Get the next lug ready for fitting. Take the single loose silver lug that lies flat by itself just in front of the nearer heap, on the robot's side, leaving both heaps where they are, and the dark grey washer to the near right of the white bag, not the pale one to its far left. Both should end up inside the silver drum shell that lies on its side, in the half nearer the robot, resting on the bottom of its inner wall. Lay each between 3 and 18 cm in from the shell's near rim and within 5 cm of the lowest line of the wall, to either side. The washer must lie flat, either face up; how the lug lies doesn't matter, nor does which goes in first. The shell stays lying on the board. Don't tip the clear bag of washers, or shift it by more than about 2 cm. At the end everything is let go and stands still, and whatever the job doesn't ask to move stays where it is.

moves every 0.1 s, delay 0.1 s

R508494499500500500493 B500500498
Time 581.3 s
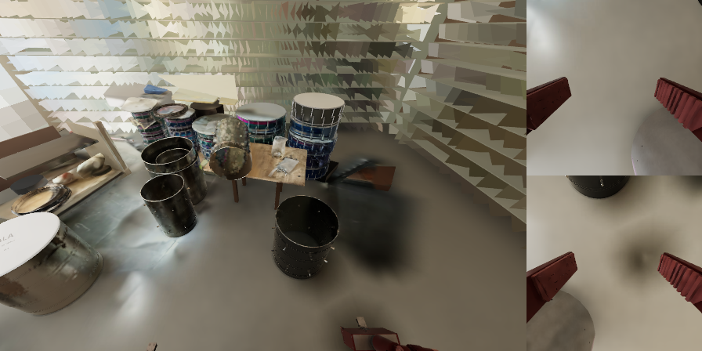C540 R596745292499594535600501501092e605643179 L403746273503594535600497499092e396637163 E500540

R519488499500500500493
R530479499500505499490
R538474497500510499492
R542470498500512499491
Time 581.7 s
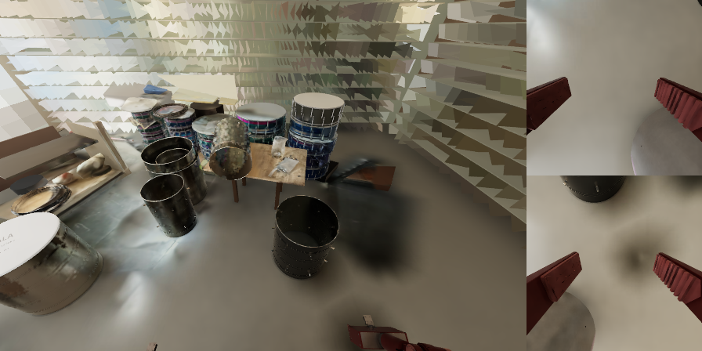C540 R603738292500594535600501496081e608642177 L403746273503594535600497499092e396637163 E500540

R543468497500512500492
R544468497500512500490
R544468496500512499492
R544467497500511499490
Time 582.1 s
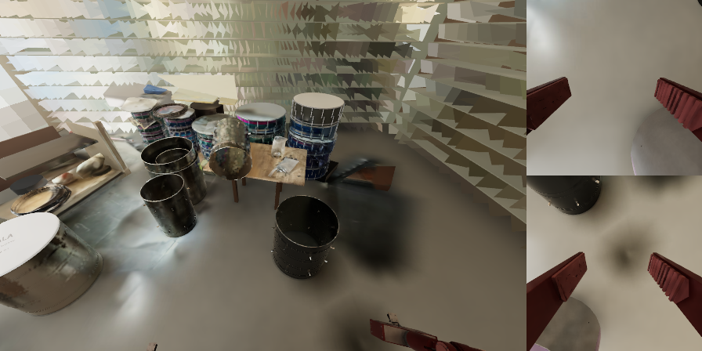C540 R620725291506594534598501478068e611641175 L403746273503594535600497499092e396637163 E500540

R543468497499511499492
R544467498500512499490
R543467498500512500492
R543467498500511500490
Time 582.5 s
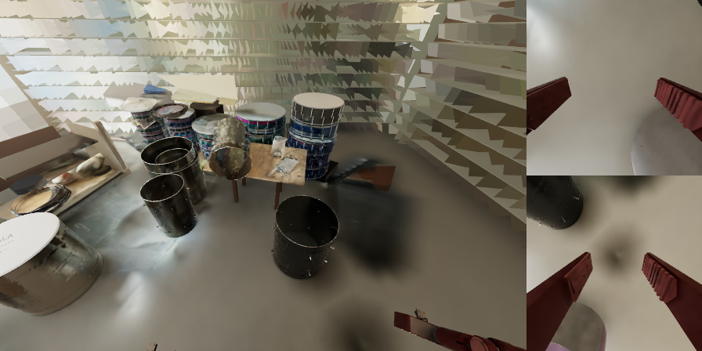C540 R637712290513594532592501461055e615639175 L403746273503594535600497499092e396637163 E500540

R544467498500511499492
R543467498500512499490
R543466498500512499492
R541467498500512500500
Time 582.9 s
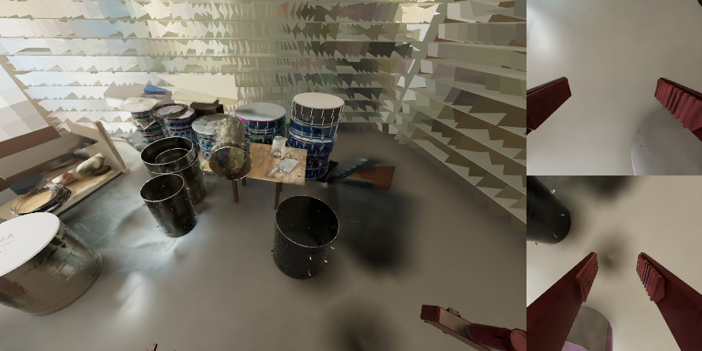C540 R654699288518594528584500446042e620639178 L403746273503594535600497499092e396637163 E500540

R540469499500512500500
R532475499500511499500
R526480499500511499500
R514489500500506500500
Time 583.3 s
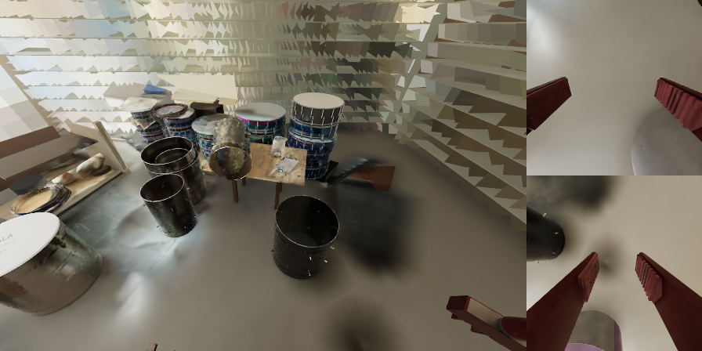C540 R667688287522594525573500432041e625638184 L403746273503594535600497499092e396637163 E500540

R506495501
R503498500
R503498500
R503499500
R503499500
R502499500
hold
B505500504
B510500507
B515500510
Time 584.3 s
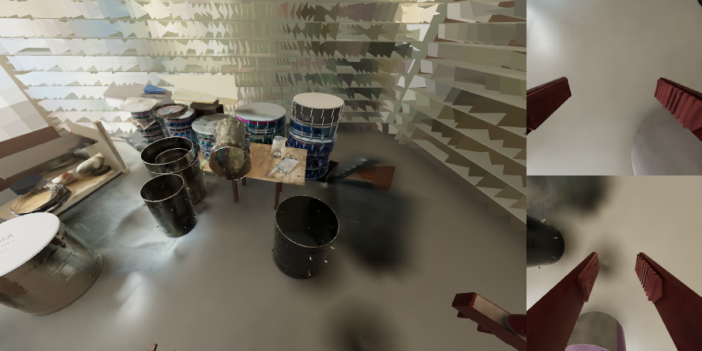C540 R670685288524594524571500430041e626639186 L403746273503594535600497499092e396637163 E500540

B518500511
B520500512
B520500513
B520500513
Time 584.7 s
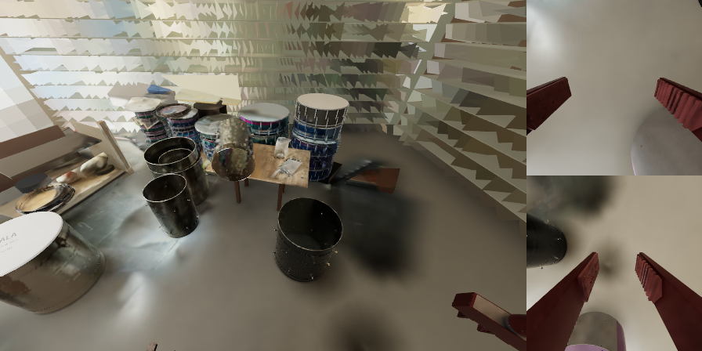C539 R671682285524594524571500429041e627635183 L404743271503594535600497499092e397634161 E500540

B520500513
B520500513
B520500513
B520501513
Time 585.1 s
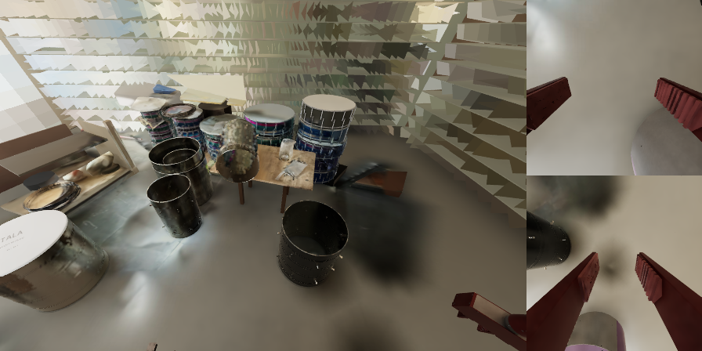C539 R670683288524594524571500430041e627636186 L404743274503594535600497499092e396635164 E500540

B520501513
B520501513
B520501513
B520501513
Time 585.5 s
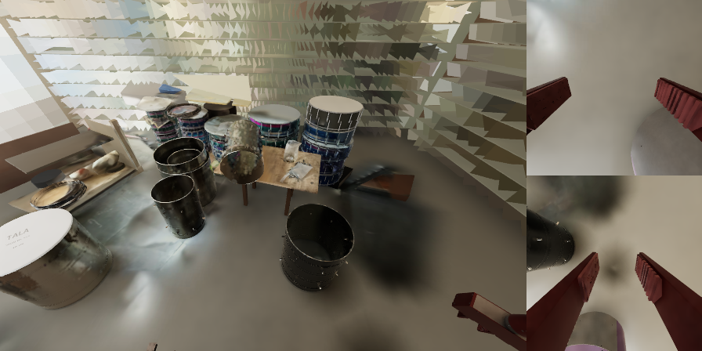C540 R670684287524594524571500429041e626637186 L403745274503594535600497499092e396636164 E500540

B520501513
B520501513
B521501513
B521501513
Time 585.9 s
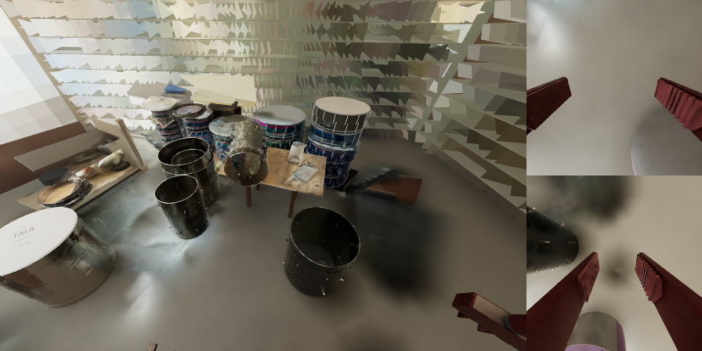C540 R672684289523594524571500430041e629637187 L406745273503594535600497500092e399636163 E500540

B521501513
B520501513
B520501513
B520501513
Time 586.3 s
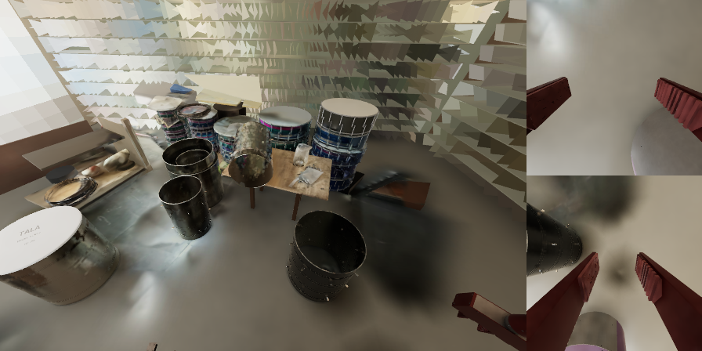C539 R673680289523594524571500430041e630633187 L407740274503594535600497500092e400632163 E500540

B520501513
B520501513
B520501513
B520501513
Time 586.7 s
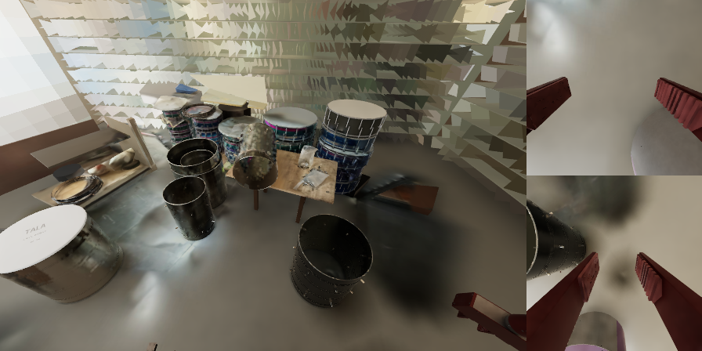C540 R674686290524594524571500430041e630639188 L407747275503594535600497499092e400638165 E500540

B520501513
B521501514
B521501513
B521501514
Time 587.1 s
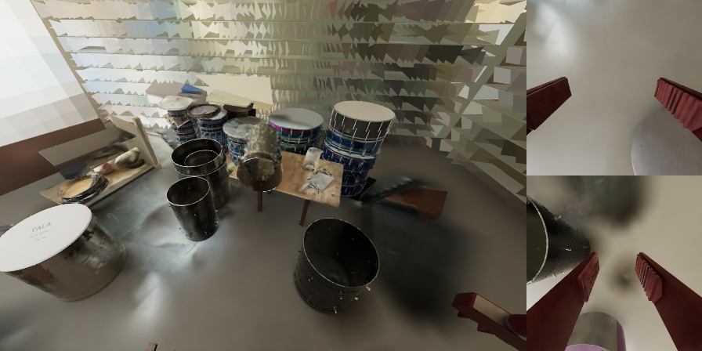C540 R669686284524594524571500430041e625639182 L402747270503594535600497499092e395638159 E500540

B520501513
B520501513
B520501513
B520501513
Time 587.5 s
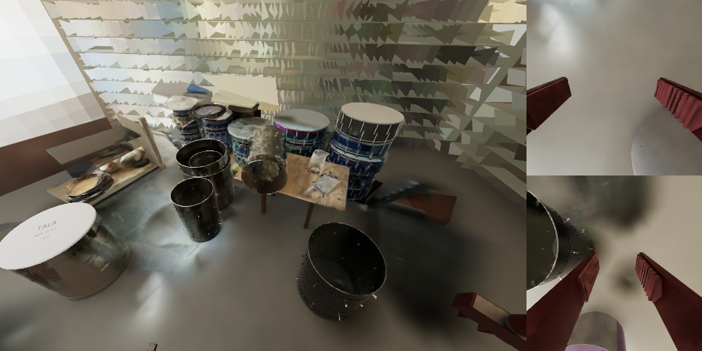C540 R672681284523594524571500430041e629634182 L406742268503594535600497500092e399633158 E500540

B520501513
B520501513
B520501513
B521501513
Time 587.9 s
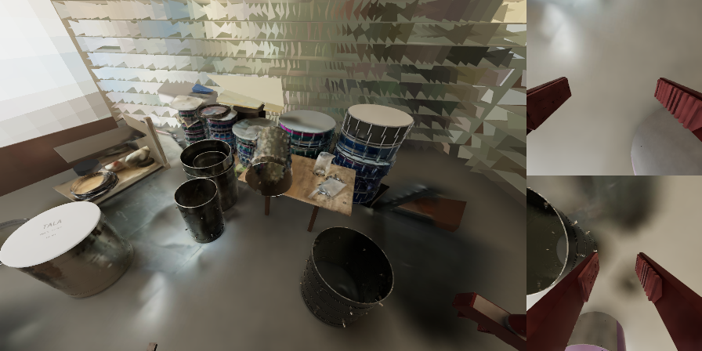C540 R670684287524594524571500430041e626637185 L403745272503594535600497499092e396636162 E500540

B521501514
B521501514
B521501513
B520501513
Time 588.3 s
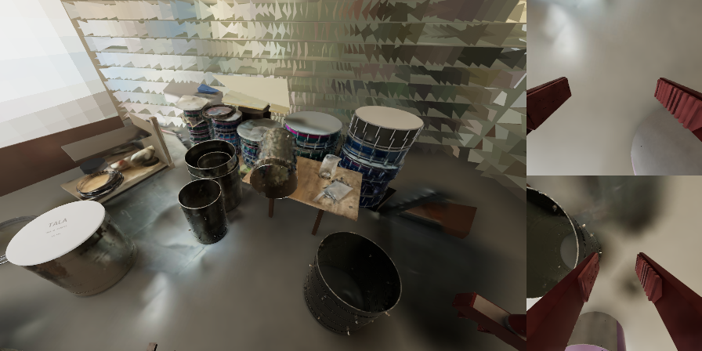C539 R670684291523594524572500431041e628637188 L404744273502594535600497501092e398636162 E500540

B520501513
B520501513
B520501513
B520501513
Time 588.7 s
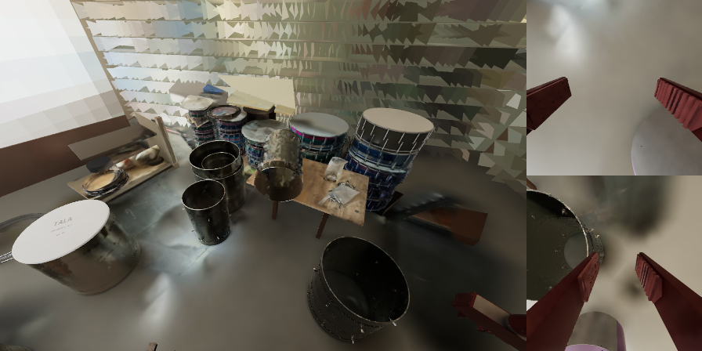C540 R671682287524594524571500429041e627635185 L404743274503594535600497499092e397634163 E500540

B520501513
B520501513
B521501513
B521501513
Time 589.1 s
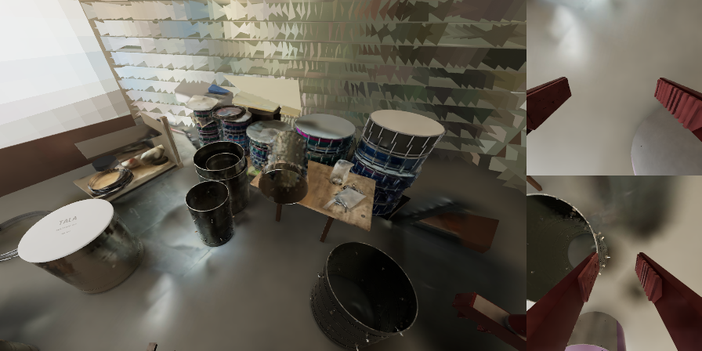C540 R670684289523594524572500431041e627637186 L403745271502594535600497501092e397636161 E500540

B521501513
B521501513
B520501513
B520501513
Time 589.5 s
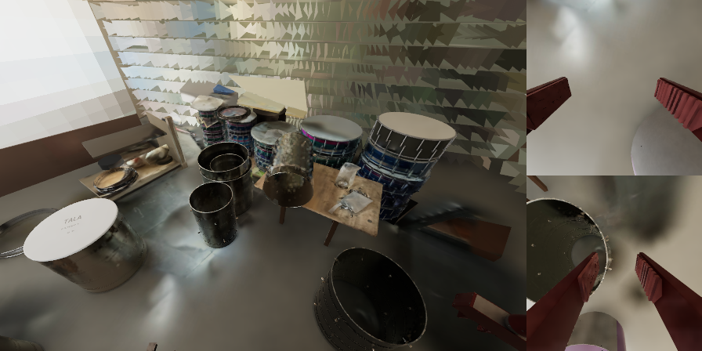C539 R672682287524594524570500429041e627635185 L405743275503594535600497498092e397634164 E500540

B520501513
B520501513
B520501513
B521500513
